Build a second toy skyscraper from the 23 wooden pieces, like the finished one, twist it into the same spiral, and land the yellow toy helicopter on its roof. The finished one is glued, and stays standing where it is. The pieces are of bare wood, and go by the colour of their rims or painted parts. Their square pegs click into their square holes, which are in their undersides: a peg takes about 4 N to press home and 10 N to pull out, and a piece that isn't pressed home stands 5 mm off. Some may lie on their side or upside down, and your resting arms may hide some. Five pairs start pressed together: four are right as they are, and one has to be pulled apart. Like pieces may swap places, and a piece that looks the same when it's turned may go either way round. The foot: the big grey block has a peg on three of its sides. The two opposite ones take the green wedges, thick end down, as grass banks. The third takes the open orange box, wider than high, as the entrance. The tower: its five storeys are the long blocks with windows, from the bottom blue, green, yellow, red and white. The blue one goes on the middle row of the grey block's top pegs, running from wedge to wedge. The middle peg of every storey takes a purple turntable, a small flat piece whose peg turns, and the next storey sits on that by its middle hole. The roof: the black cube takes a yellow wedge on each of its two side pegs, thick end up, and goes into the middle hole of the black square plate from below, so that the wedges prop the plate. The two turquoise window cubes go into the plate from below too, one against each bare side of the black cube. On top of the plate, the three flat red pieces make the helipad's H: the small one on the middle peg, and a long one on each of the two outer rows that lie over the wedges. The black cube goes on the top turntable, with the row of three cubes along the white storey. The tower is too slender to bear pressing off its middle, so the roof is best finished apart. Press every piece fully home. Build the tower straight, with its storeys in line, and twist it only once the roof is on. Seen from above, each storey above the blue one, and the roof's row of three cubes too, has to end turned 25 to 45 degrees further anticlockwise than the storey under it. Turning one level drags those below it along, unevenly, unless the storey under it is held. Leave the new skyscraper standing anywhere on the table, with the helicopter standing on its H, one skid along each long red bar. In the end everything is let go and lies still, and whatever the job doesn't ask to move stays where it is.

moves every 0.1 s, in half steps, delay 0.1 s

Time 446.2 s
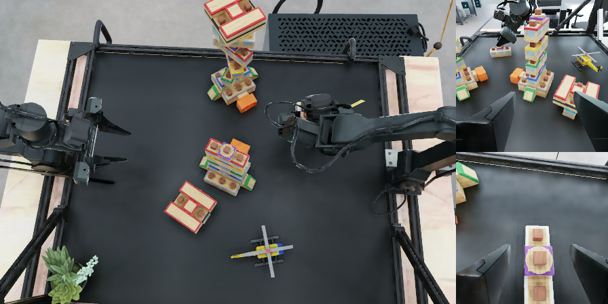C574 R551725345492570571599501511057 L442690308594533495495500400056

R500516500
R500514500
R500516500
R500518500
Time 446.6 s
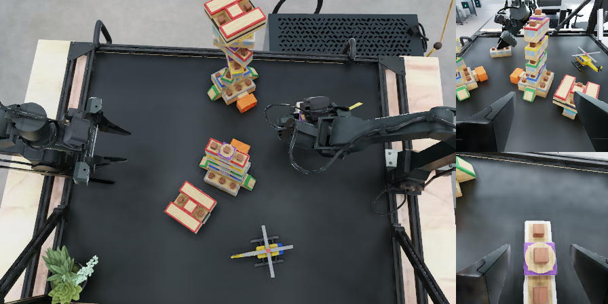C574 R551728345492570571599501511057 L442690308594533495495500400056

R500518500
R500514500
R500514500
R500512500
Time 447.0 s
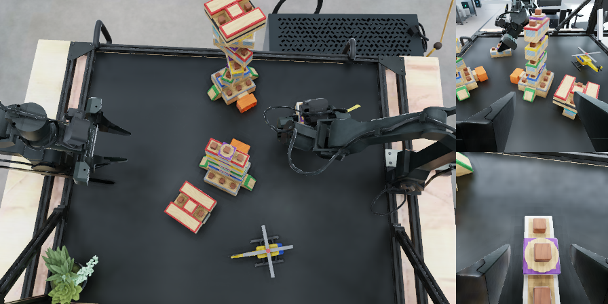C574 R551731345492570571599501511057 L442690308594533495495500400056

R498512499
R498510499
R501510498
R498510499
